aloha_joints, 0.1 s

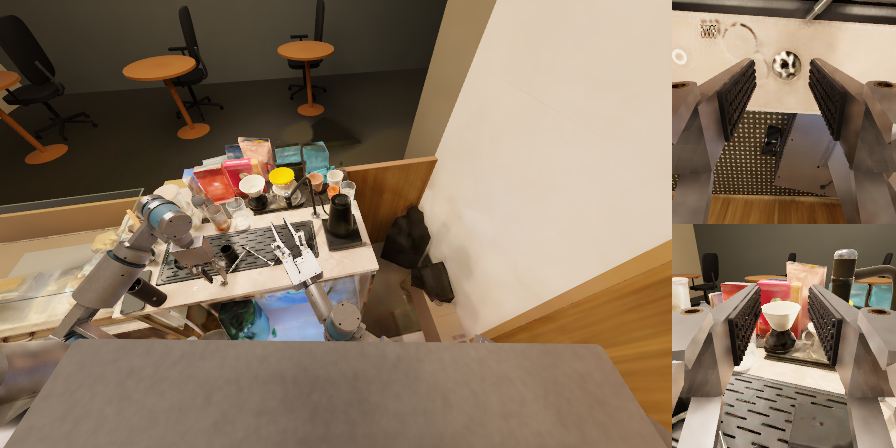R joints 117 -103 -150 -73 -61 32 76, 489 176 230, 87 50 0, 50 -87 0, 34. L joints -104 -70 117 -111 -25 113 -50, 396 408 50, 0 1 -100, 27 -96 -1, 38. Torso joints 127. Base. Camera 55 1 781, 62 0 -78, 1 -100 0
[-1.808, -1.222, 2.050, -1.938, -0.444, 1.965, -0.875, 0.41, 2.041, -1.790, -2.618, -1.282, -1.060, 0.565, 1.327, 0.36, 0.127, 0.000, 0.000, 0.000]

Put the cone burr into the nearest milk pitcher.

[-1.802, -1.229, 2.053, -1.947, -0.443, 1.966, -0.880, 0.43, 2.041, -1.790, -2.618, -1.282, -1.060, 0.565, 1.327, 0.37, 0.127, 0.000, 0.000, 0.000]
